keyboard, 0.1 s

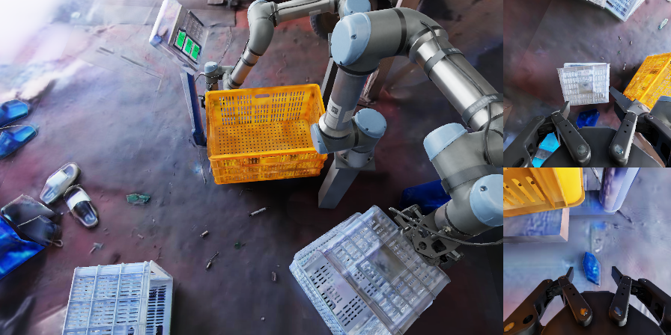R -238 1672 1236, -3 91 -41, -100 0 7, 78. L 402 793 193, 0 100 0, -54 0 84, 88. Camera 1749, 0 89 45, 100 0 0

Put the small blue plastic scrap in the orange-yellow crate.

R> a1 f4 s1 q1 x1
